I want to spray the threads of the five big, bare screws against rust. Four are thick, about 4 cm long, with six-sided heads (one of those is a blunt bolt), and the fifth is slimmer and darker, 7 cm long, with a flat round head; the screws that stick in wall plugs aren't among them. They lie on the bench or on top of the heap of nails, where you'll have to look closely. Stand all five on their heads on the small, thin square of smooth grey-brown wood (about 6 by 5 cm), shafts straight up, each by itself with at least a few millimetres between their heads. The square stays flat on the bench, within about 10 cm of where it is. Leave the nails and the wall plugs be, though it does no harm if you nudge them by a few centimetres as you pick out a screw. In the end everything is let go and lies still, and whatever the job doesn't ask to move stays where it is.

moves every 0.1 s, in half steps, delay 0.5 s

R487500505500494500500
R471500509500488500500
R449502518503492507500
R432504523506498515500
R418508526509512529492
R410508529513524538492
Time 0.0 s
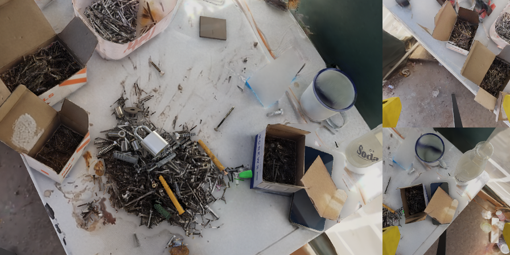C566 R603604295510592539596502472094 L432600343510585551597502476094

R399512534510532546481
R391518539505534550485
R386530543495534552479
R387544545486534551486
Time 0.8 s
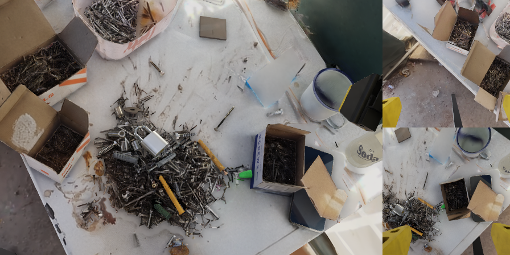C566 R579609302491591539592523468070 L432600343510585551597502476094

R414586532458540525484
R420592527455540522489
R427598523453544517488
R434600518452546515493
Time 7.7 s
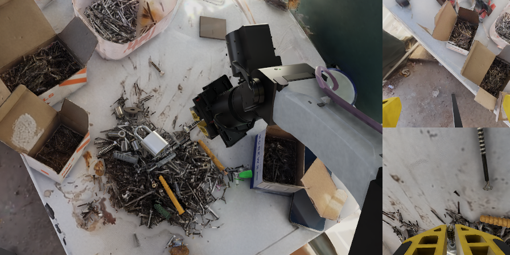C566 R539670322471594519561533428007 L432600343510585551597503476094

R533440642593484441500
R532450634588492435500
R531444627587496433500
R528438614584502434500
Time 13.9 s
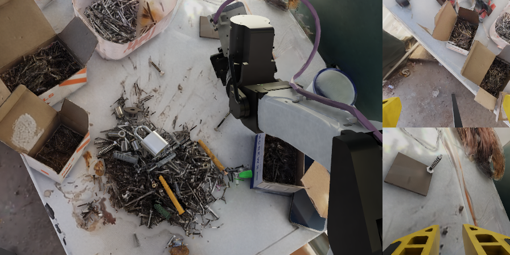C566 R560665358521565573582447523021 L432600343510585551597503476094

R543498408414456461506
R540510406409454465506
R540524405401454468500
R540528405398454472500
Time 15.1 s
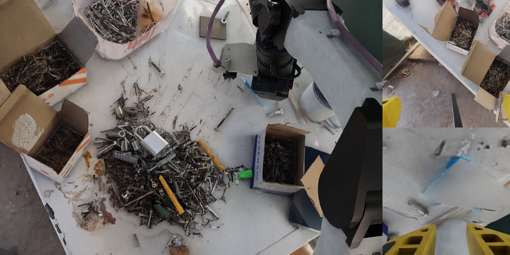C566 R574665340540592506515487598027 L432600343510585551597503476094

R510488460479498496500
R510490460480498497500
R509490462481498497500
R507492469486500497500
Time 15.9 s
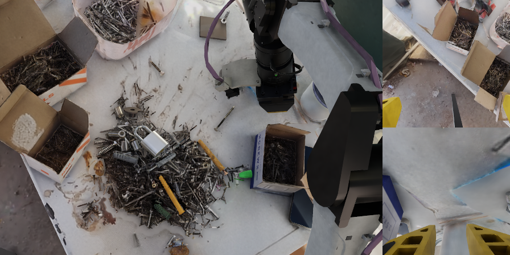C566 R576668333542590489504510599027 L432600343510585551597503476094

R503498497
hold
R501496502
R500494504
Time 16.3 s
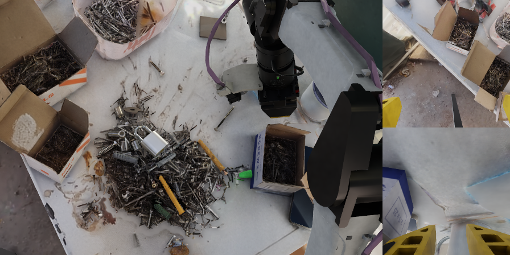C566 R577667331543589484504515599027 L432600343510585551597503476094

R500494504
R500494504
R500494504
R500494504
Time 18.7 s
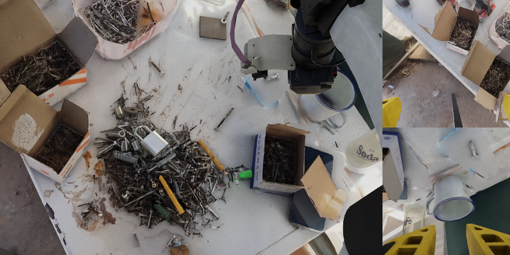C566 R578638333540591513498486599027 L432600343510585551597503476094

R489600554483476500500
R488602546483478500500
R488596539483480500500
R490586534486482501500
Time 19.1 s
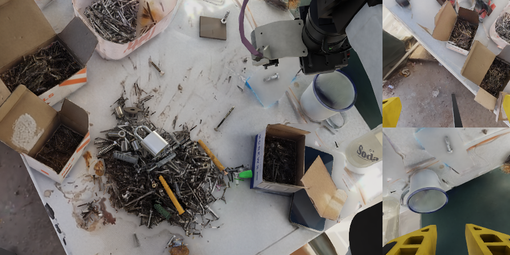C566 R578634340538589526482480596025 L432600343510585551597503476094

R490578528488484503500
R491568525491486504500
R492560523491490504500
R491556516491492504500
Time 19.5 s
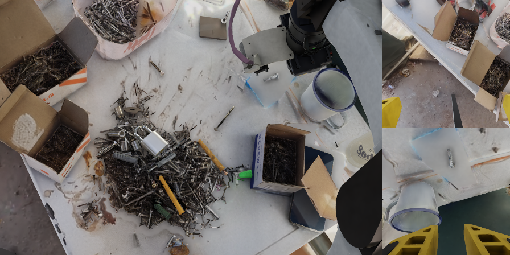C566 R578648345538590521472490595023 L432600343510585551597503476094

R491554514491494504500
R491546514495496504500
R491542516495496504500
R491542514495496504500
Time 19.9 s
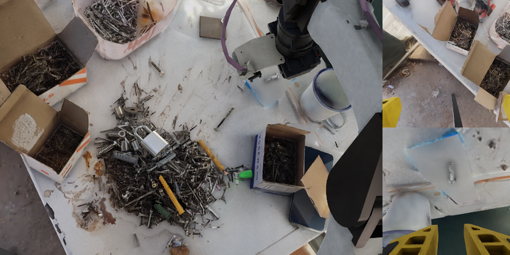C566 R578656348537591518465496594023 L432600343510585551597503476094

R492546512493496505500
R492546512493498505500
R492540512495498504500
R490534513495498504500
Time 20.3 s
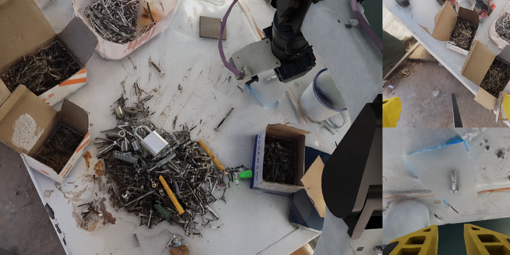C566 R578660348537591515463499593023 L432600343510585551597503476094

R490528513
R492524512
R491526510
R491526510
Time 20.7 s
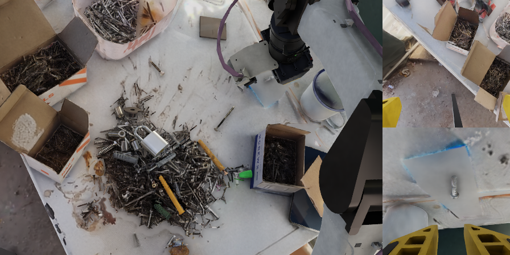C566 R578663348537592514463501593023 L432600343510585551597503476094

R492524507
R495514504
R497504503
R497498503
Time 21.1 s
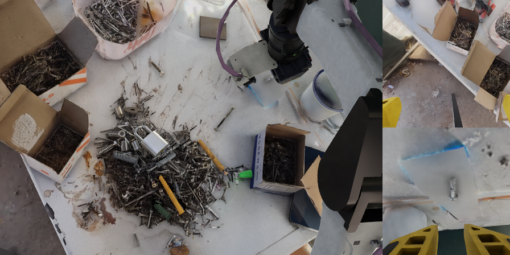C566 R578664349537592514463501593023 L432600343510585551597503476094

R499496503
hold
hold
R500514500
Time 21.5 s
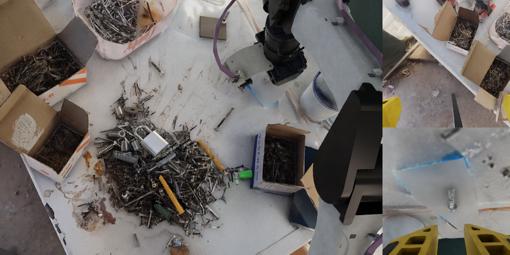C566 R577667349536593512462503592023 L432600343510585551597503476094

R500532500502498499500
R500548500
R500560494
R500556496
R500550496
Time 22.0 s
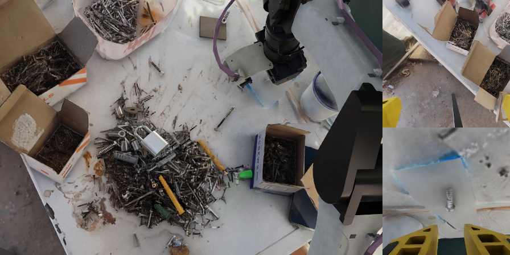C566 R577667350535593512462502592023 L432600343510585551597503476094

R500538496
R501530493
R501524491
R502522488
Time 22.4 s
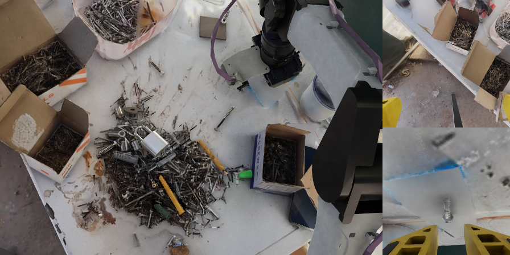C566 R577671351535593514461501592023 L432600343510585551597503476094

R501520487
R500520485493498499500
R500520485493498499495
R501516487493498499495
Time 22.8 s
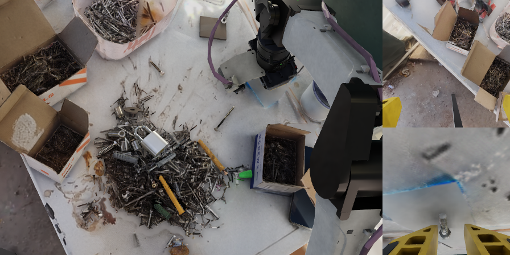C566 R577676352535592515461499592023 L432600343510585551597503476094

R501508491497500499490
R502506495498500501491
R500506496498500501493
R499504496498500501495
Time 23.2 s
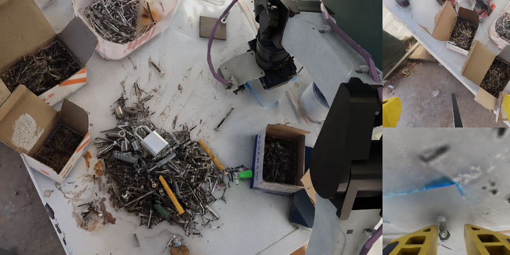C566 R577677351535592515461500592022 L432600343510585551597503476094

R499504496498500501495
R499504496498500501495
R499504496499500503495
R499504496498500501495
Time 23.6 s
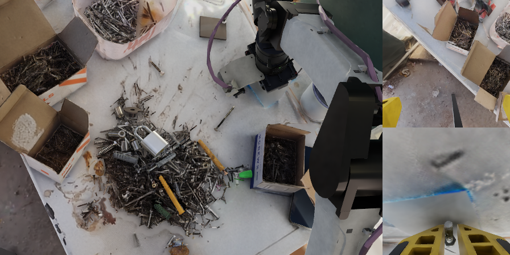C566 R578678350536592514461502592010 L432600343510585551597503476094

R497490497503500501505
R495474498505500502500
R490460502517506504500
R484444509527514509500
R479436513543530515500
R473428524558542520500
R464420540571550528500
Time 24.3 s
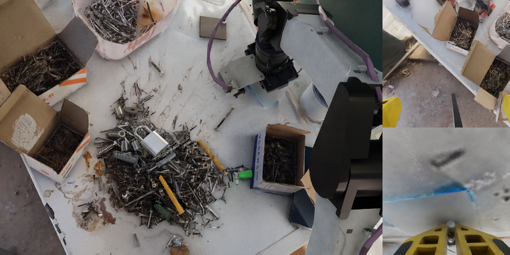C566 R578678350536592515461501592006 L432600343510585551597503476094

R457412554582556532500
R452410564586558539500
R450410569589560544500
R447412573587558551500
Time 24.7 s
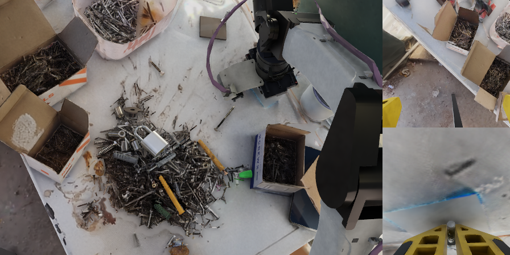C566 R577678347535592517468494594006 L432600343510585551597503476094

R445412573587558556500
R442410575587556562500
R440406576586554565500
R437404579585552572500
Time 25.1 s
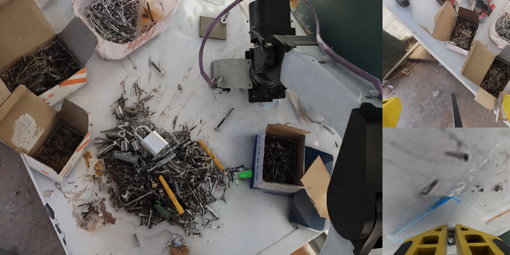C566 R572675347530589534493467594006 L432600343510585551597503476094

R437400579584550576500
R439400578581548580500
R440402576578546583500
R443408572575544586500
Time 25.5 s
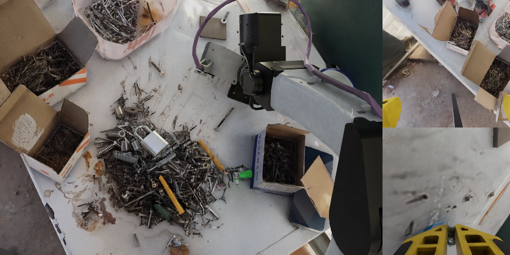C566 R565675350523582552526444578006 L432600343510585551597503476094

R445420567572542590500
R451434560567538592500
R454440557563536593500
R459436555560532592500
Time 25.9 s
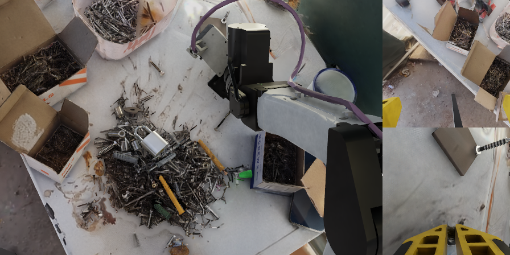C566 R557673355515572568560439552006 L432600343510585551597503476094

R464430555560528590500
R470434555553522574500
R476440553546518561500
R479438545539512543500
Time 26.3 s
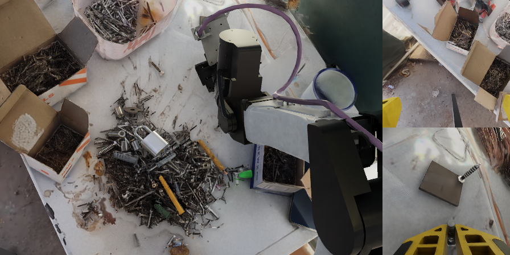C566 R550672360506557582587457524006 L432600343510585551597503476094

R481436538531508529500
R485438532525504520500
R486438529523502515500
R486438529522502513500
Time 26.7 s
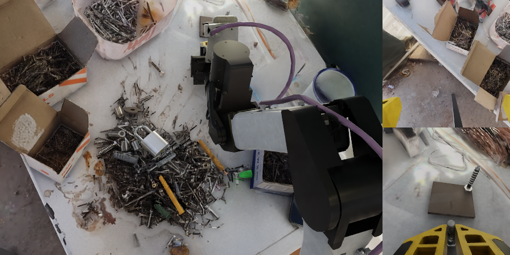C566 R547673364501546589598484507006 L432600343510585551597503476094

R488436529522502511500
R489442526521502509500
R491456516516502507500
R497472508510502503500
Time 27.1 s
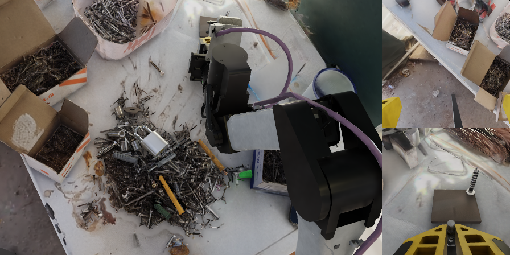C566 R546674366500540592600496502006 L432600343510585551597503476094

R500484504
R503490503
R503492503
R504494500
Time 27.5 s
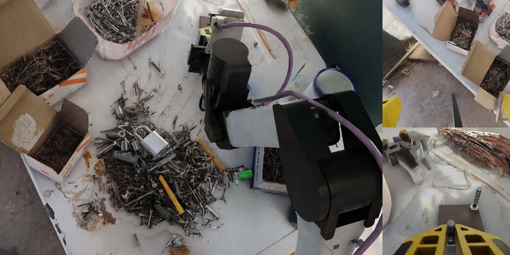C566 R544669369499534594600500501006 L432600343510585551597503476094

R504494500
R502496499
R502496499
R500496500
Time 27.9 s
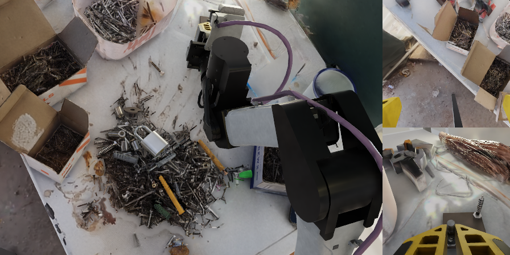C566 R543667370498531595600502502006 L432600343510585551597503476094

hold
hold
hold
hold
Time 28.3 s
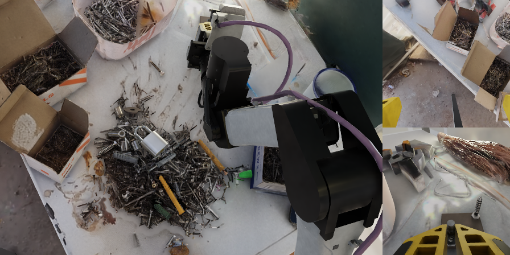C566 R544667370499531595600501501006 L432600343510585551597503476094

hold
hold
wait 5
R501506519
R500508539500498500500
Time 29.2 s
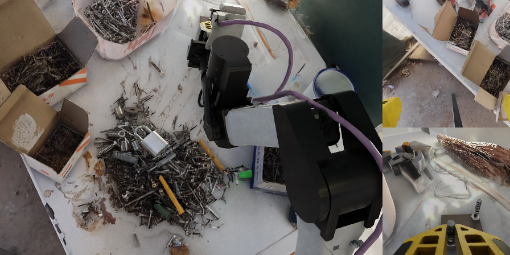C566 R544666370499531595600501500006 L432600343510585551597503476094

R500514554502498499500
R503538557
R506572532490498497500
R511586511485498495500
R511582496486498497500
R507570495488498498500
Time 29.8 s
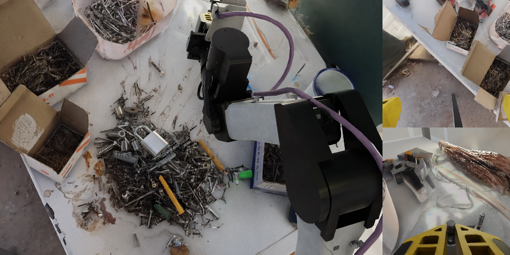C566 R543661374499527596600502501006 L432600343510585551597503476094

R507562495491498499500
R507562497491498499500
R507558497493498499500
R507554497494498500500
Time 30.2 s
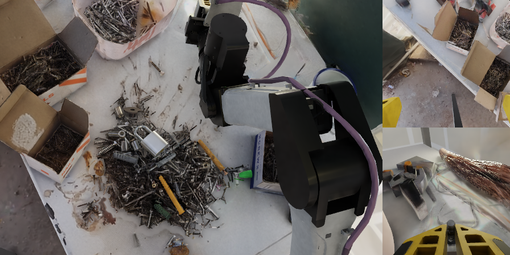C566 R542661380499525597600502500006 L432600343510585551597503476094

R506550498
R506548500
R506546500
R506544500
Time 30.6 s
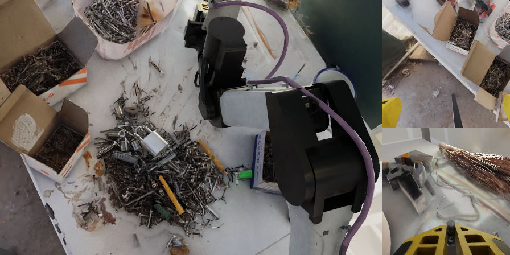C566 R542665380499527596600501500006 L432600343510585551597503476094

R506542500496498500514
R506540500496498501509
R506536498
R506524498
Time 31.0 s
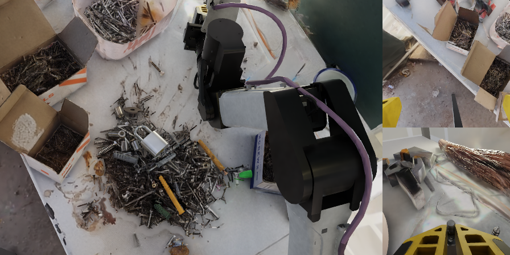C566 R542667379499528596600501500006 L432600343510585551597503476094

R502508499
hold
hold
R500496485
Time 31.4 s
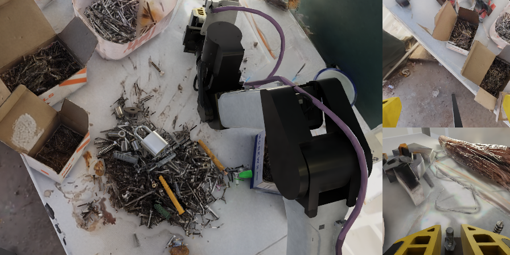C566 R543670380499529596600501501017 L432600343510585551597503476094

R501490470497500499500
R504482445486498501500
R506460433477496503500
R508440428463496510500
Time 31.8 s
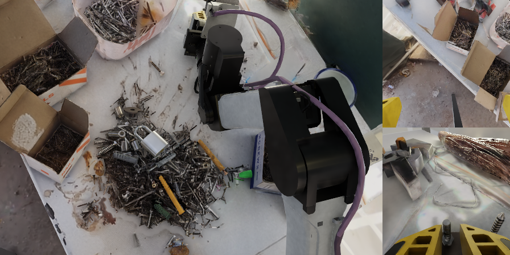C566 R543672380498529596600501502016 L432600343510585551597503476094

R506440424449498518500
R511464408432500523500
R522498388415504525500
R527524373405510525500
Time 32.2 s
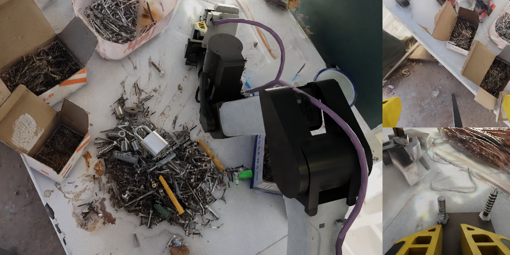C566 R544675376498533595600500502016 L432600343510585551597503476094

R527528367401514527500
R523524364399518527505
R522516362398522525505
R521512364399528523505
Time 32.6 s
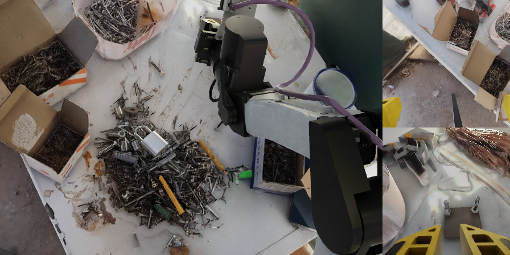C566 R544662367493546588600508504016 L432600343510585551597503476094

R520512365399530521500
R517524370395532518500
R517538370388534517500
R514538374389536514500
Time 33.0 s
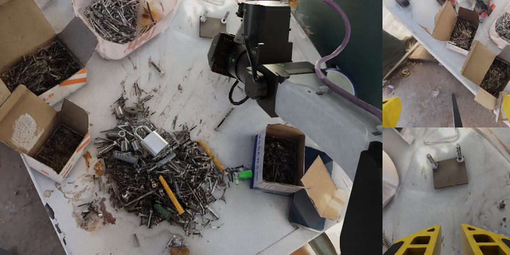C566 R549662353488579560597522490019 L432600343510585551597503476094

R510526380393536512500
R506518390409530508500
R504514402421524506500
R502504413441514502500
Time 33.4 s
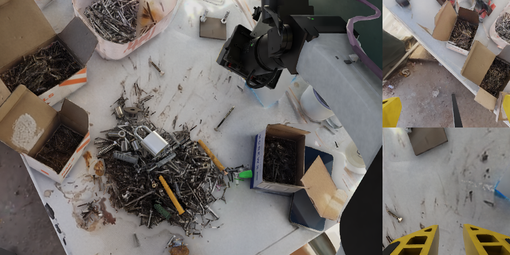C566 R552661344484595528591525467022 L432600343510585551597503476094

R500492429457508500500
R500484442470504499500
R500482452478502498500
R500486457480502499500
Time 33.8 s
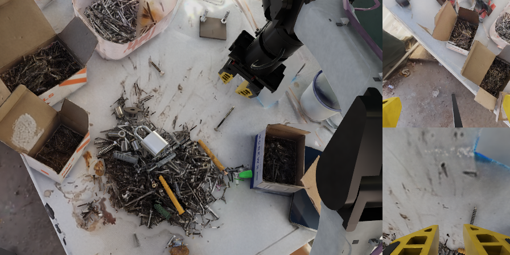C566 R554667337479597492583513445022 L432600343510585551597503476094

R501486459480502499500
R500488461482500498500
R500488468487500499500
R502492478491500499500
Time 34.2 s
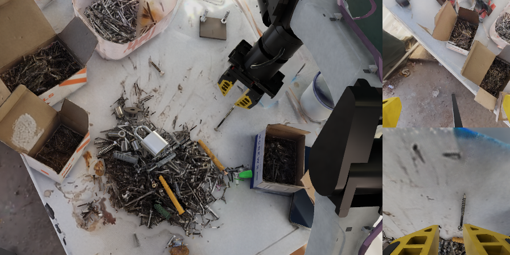C566 R554669333477595480580506440022 L432600343510585551597503476094

R501494487494500500500
R501494491
R500496496
hold
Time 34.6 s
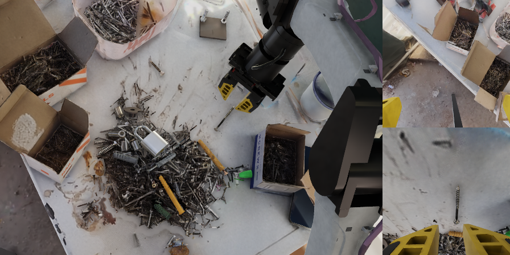C566 R554668330477594476580504439022 L432600343510585551597503476094

hold
hold
hold
R499514503
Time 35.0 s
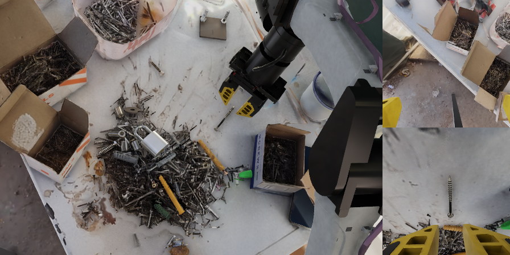C566 R554667327477593471579501439022 L432600343510585551597503476094

R498530501
R498546501
R498556501
R498552505
R499548507
R499542509
R500538506
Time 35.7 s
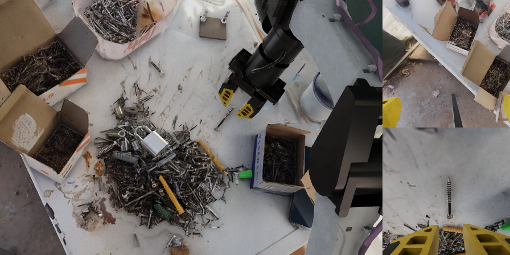C566 R554668327477593471579500439022 L432600343510585551597503476094

R501534502
R499532498
R499530496
R500528496
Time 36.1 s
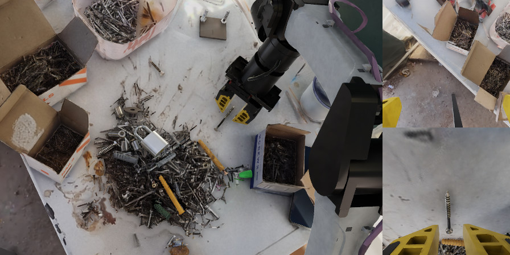C566 R554674327477593472579501439022 L432600343510585551597503476094

R500528496497502499495
R500526496497502499495
R501522497497502499490
R501514502497502499492
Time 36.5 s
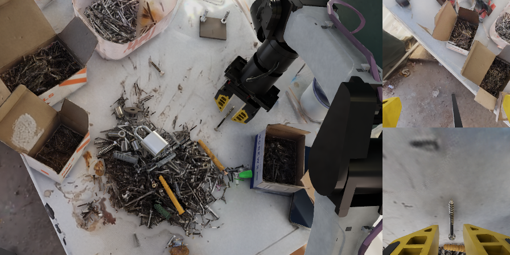C566 R554675327477594473579502439022 L432600343510585551597503476094

R501504502500500500493
R499504503500500500495
R499504503500500500495
R500504504500500500495
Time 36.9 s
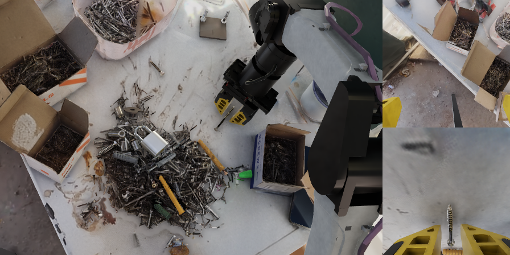C566 R554677327477593473579502439016 L432600343510585551597503476094

R500504504
R500504504
R500490504506500500505
R500474506509500501500
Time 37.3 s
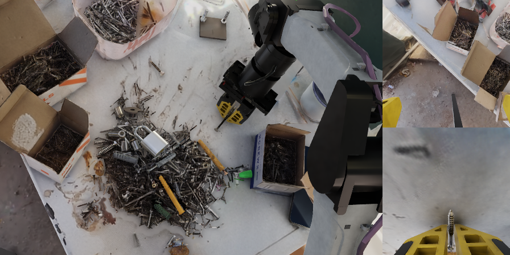C566 R554678327477593472579501439006 L432600343510585551597503476094

R499458513523496499500
R498440522537492500500
R496428534559482498500
R494418545575474494500
